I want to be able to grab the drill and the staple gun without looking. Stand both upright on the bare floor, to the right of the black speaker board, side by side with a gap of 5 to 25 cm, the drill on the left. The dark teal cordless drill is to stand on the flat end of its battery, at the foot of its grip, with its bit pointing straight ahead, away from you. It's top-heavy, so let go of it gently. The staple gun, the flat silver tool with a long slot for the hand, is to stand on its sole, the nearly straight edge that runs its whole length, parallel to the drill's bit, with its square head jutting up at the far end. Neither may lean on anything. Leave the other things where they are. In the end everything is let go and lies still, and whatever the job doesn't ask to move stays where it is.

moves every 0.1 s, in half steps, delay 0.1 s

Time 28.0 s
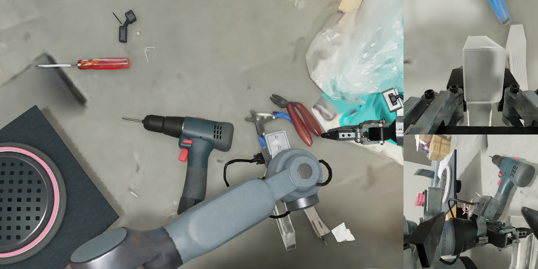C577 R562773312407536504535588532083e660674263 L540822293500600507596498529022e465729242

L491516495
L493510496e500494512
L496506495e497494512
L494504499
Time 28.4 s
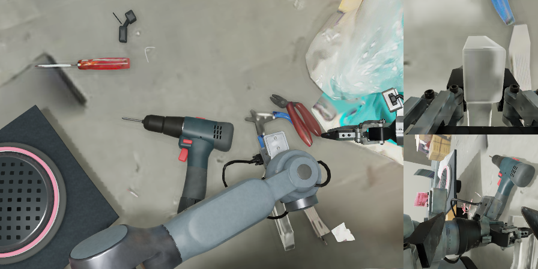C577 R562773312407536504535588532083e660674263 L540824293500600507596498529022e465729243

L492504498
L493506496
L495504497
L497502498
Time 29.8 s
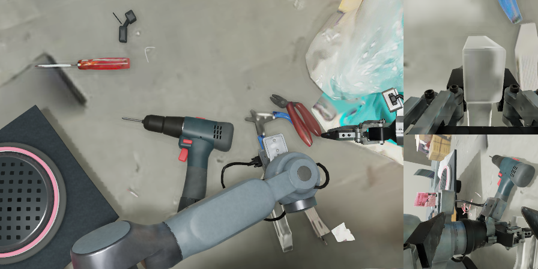C577 R562773312407536504535588532083e660674263 L540827293499600507596499529022e465728244

L500500500
hold
hold
L500500500500500500535
L500500500500500500535
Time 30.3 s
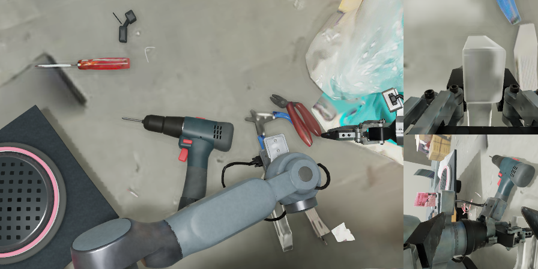C577 R562773312407536504535588532083e660674263 L540827293499600507596499529024e465727245

L498502499500500500529
L496504500500500500510
L496504500
L494502499
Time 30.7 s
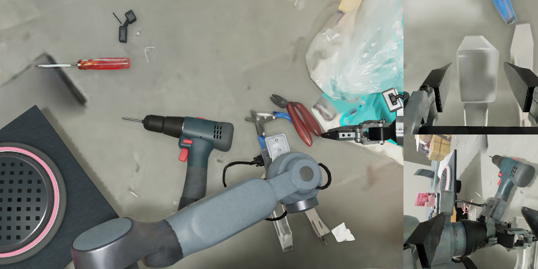C577 R562773312407536504535588532083e660674263 L540827293499600507596498529055e465727246

L497502498
hold
L499488497
L499476497
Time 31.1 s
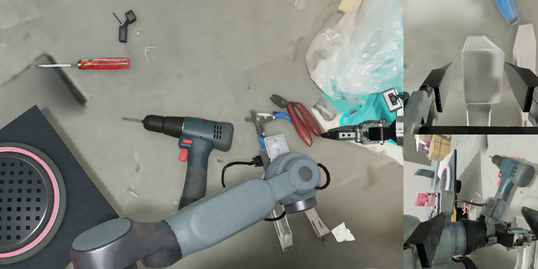C577 R562773312407536504535588532083e660674263 L540827293499600507596499529055e465727246

L504446498
L504420498
L496408507504506493500
L484408516510512487500e429468518
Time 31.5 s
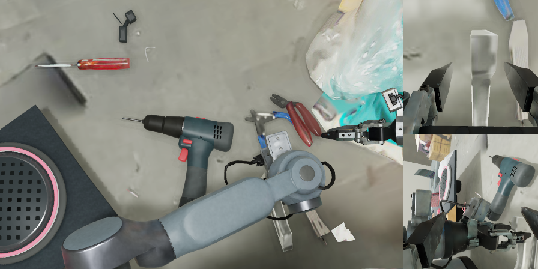C577 R562773312407536504535588532083e660674263 L539816291499600507596499528055e460725246

L460434528513518487500e409458516
L452458537514522488500
L455478529510518492500
L453486528506516494540
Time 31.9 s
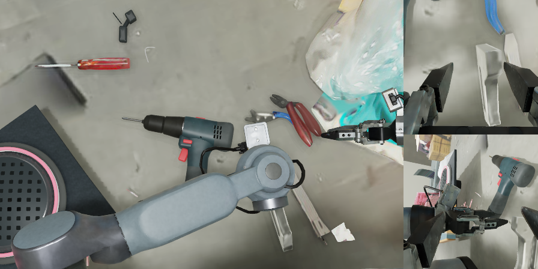C577 R562773312407536504535588532083e660674263 L532805296508599513598489517055e446719248

L447492534500516496540
L434494540498514499534
L455494532500508500515
L455502529496506502505e479466523
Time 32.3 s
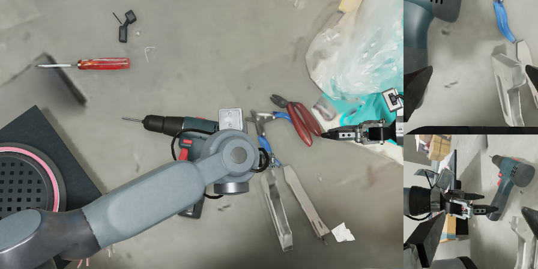C577 R562773312407536504535588532083e660674263 L522803302514598513599486505096e435713247

L449508530491510504500e482458534
L424510545492510509500
L449506530494506506500
L458510524489506507500e503462541
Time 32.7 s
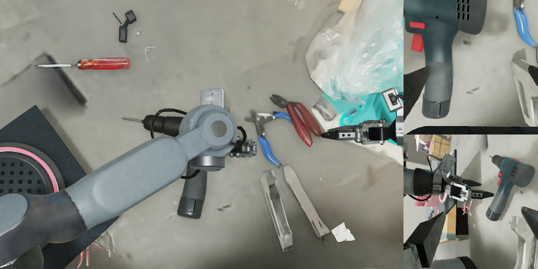C577 R562773312407536504535588532083e660674263 L511804309511599507599489499101e432705253

L459514522483508509500e516454556
L451512536486506512500
L462510524489504510500
L472512516489502507500
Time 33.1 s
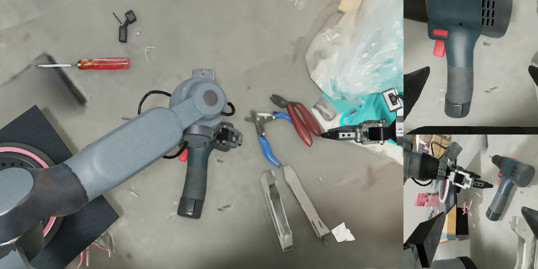C577 R562773312407536504535588532083e660674263 L503807313506600496600494495101e434698261

L477512512487502506500e526442558
L476508516490504508500e531430565
L471506518494504510500
L477506512495502509500
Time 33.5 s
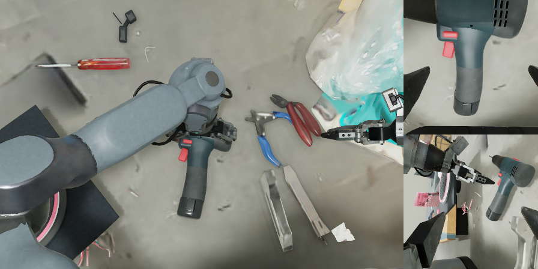C577 R562773312407536504535588532083e660674263 L500809314503599487600497494101e439689271

L483506509496502507500
L489508507
L487510506496500502500
L489508503e525470524
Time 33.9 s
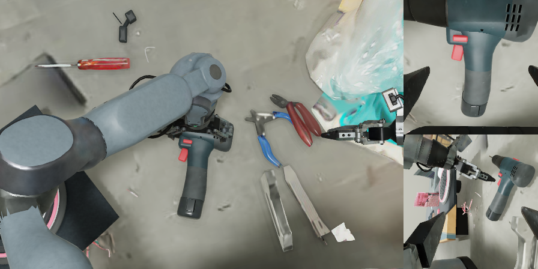C577 R562773312407536504535588532083e660674263 L498810315500599484600499493101e444683276

L488502509
L494500506
hold
hold
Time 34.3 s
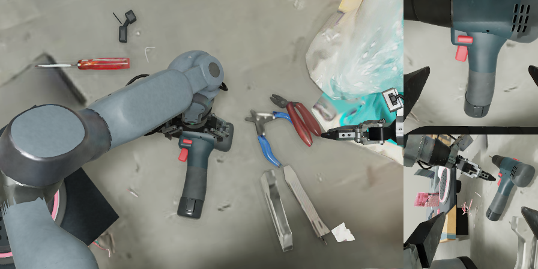C577 R562773312407536504535588532083e660674263 L496811316499599483600500493101e446680279

hold
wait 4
L501506498500502500487
L501512498500502500487
L501526494500502500491
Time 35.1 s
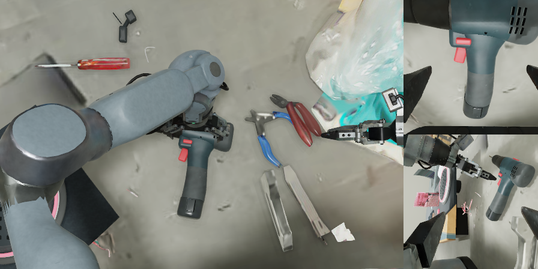C577 R562773312407536504535588532083e660674263 L497811316499599483600500493094e447681279

L501538491
L500548488
L497552489501500503500
L495534492
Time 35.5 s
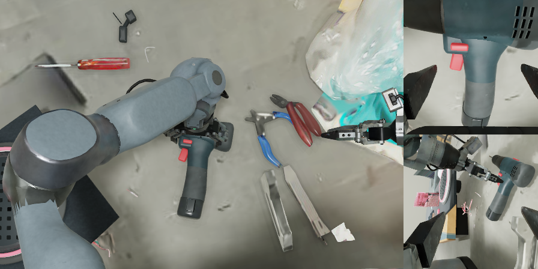C577 R562773312407536504535588532083e660674263 L497819315499599484600500492088e450685278

L498530492
L498530496
L498532492
L498522496
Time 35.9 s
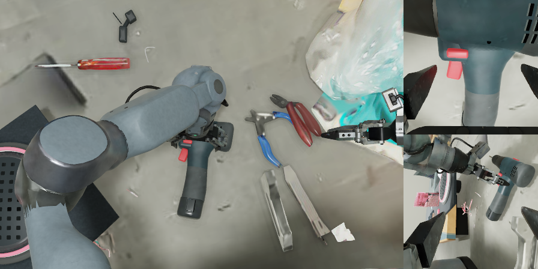C577 R562773312407536504535588532083e660674263 L497825314498599484600500492088e452689277

L498518496
L498516496
L499516495
L499516495
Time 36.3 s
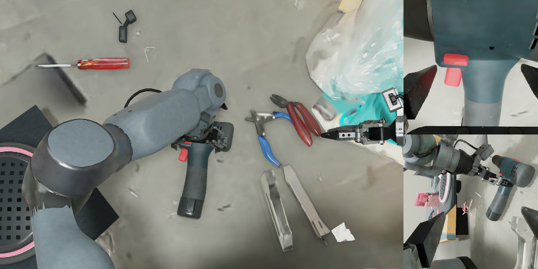C577 R562773312407536504535588532083e660674263 L497828314498599484600501493088e454691277

L499514495
L497512493
L499512495
L499508495
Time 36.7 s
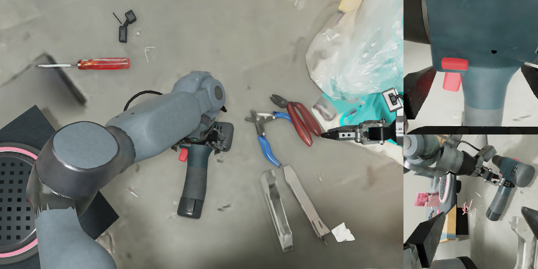C577 R562773312407536504535588532083e660674263 L497831314498599484600501493088e455693276

L500504496
hold
hold
L499502497
L498502496
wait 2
L498502496
L495502492
L494502494500500500460
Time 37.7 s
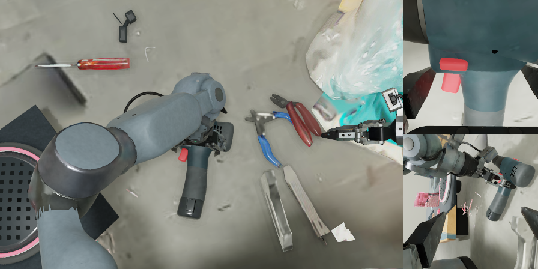C577 R562773312407536504535588532083e660674263 L497832313498599484600501492088e455693276

L496502500500500500460
L499500502500500500460
L499500502500500500460
L499500502500500500460
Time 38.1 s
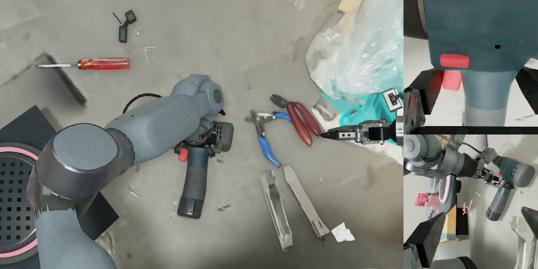C577 R562773312407536504535588532083e660674263 L496832312498599483600500492070e455693276

L499500502500500500460
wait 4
L499496502
L500490500
L501480498
L503470499
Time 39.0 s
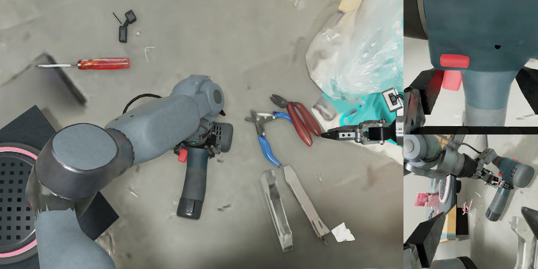C577 R562773312407536504535588532083e660674263 L496831311498599483600501492070e454693276

L507468504
L509470505
L509480505
L506488506
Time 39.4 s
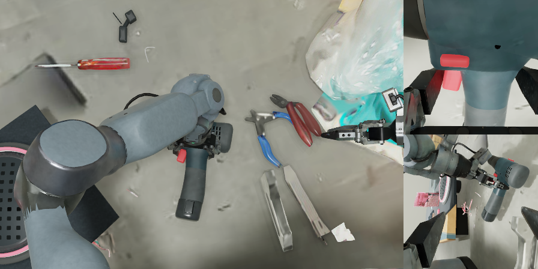C577 R562773312407536504535588532083e660674263 L495827311497599483600501491070e451690276

L506492506
L506492506
L506492506
L506492506
L504494505
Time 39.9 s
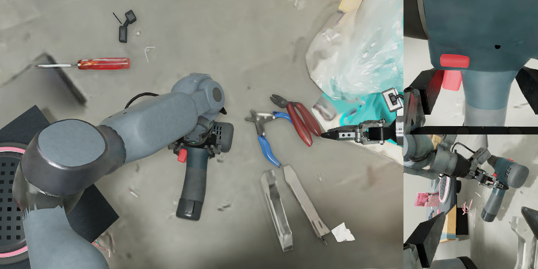C577 R562773312407536504535588532083e660674263 L496826311498599483600501492070e451690276

L501498503
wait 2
L500490500
L503482499
L508472495505504491490
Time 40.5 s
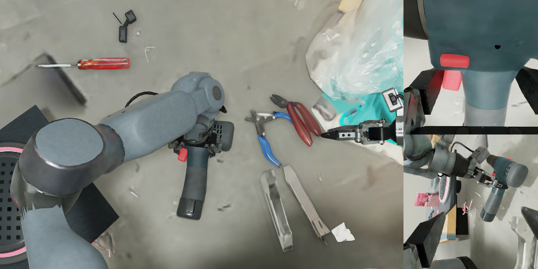C577 R562773312407536504535588532083e660674263 L496825311498599483600501492070e449688276

L513468489510506483490
L514468480513510478490
L520470479515514474490
L524472475516514470490
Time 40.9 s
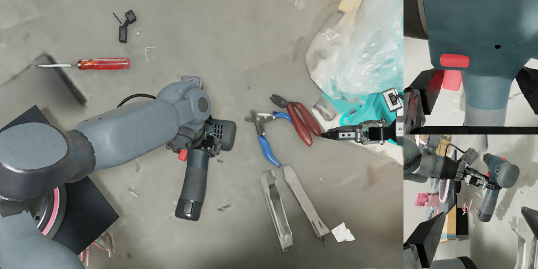C577 R562773312407536504535588532083e660674263 L497819310509599492599490486070e438683273

L525472473518514469490e440468471
L521472468519512472490e443468471
L522472467519514472490
L523472465519514472490
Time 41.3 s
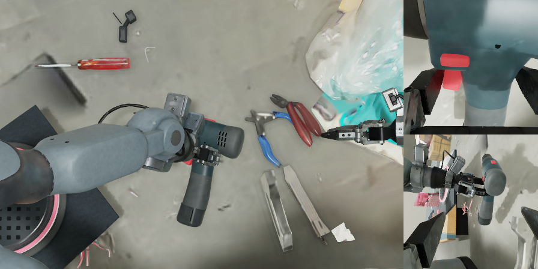C577 R562773312407536504535588532083e660674263 L501814307530595505593472474070e426678266

L526470464519512472490
L530470462522512471490
L532470458522512471490
L531472451521512473490
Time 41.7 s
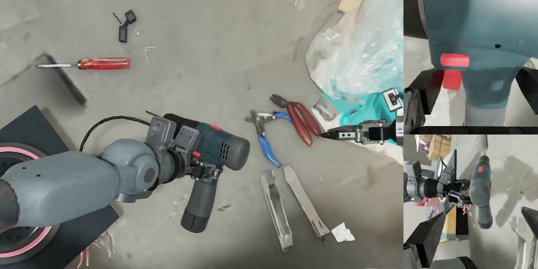C577 R562773312407536504535588532083e660674263 L505808302548586517583461460070e415677257

L533472452523512474490e465520442
L533470452525512473490e469524442
L535468453524510472490
L536468452524512475490
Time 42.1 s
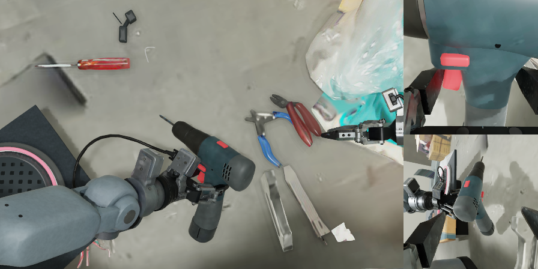C577 R562773312407536504535588532083e660674263 L510802294564572527572456446070e409680246

L535472449526512476490
L534474448526512476490
L532474447528514477490
L527478451528514480490e496534460
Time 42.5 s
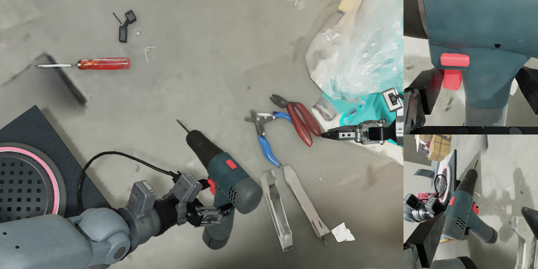C577 R562773312407536504535588532083e660674263 L516797286577554533559459431070e407684239

L525480450527514481490e500538458
L527480455529512482490
L526478460532514482490
L526484460531516483490
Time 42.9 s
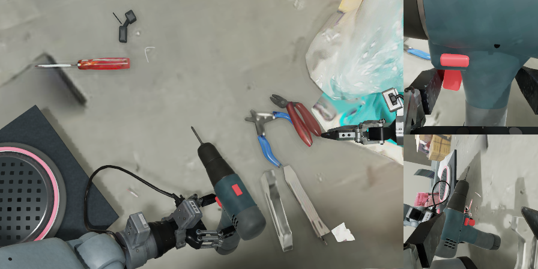C577 R562773312407536504535588532083e660674263 L520793277586538535547469417070e407691232

L524488461530516485490e511548455
L516492477518510490490e503538448
L510494483515506490490
L512490484522510490490
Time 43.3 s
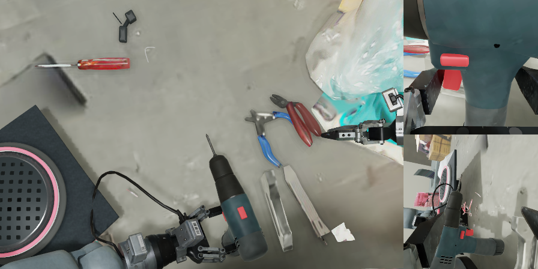C577 R562773312407536504535588532083e660674263 L523792271591527532537480409070e408697227

L517492480516510493490
L515496483510506494490
L514494488509506493490e509530454
L513496487509504493490
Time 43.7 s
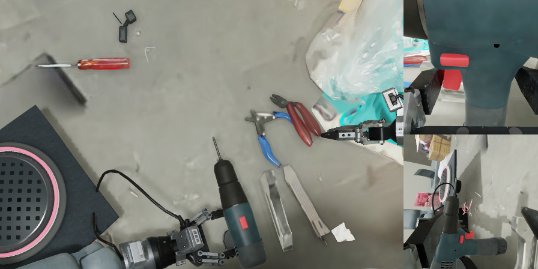C577 R562773312407536504535588532083e660674263 L524793269593521529531490406070e410702223

L508500491508502495490
L510498492503502495490
L511498493
L511498493e513520475
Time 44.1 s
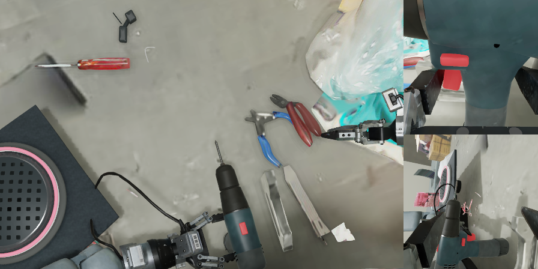C577 R562773312407536504535588532083e660674263 L524795267594519527529493405070e412706215

L511494493e509516477
L509492496
L509492496
L510490494
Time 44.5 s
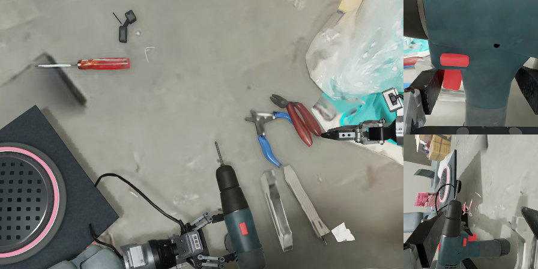C577 R562773312407536504535588532083e660674263 L524795267594519527529493405070e413708212

L511490493
L510490494
L509492496
L505496499
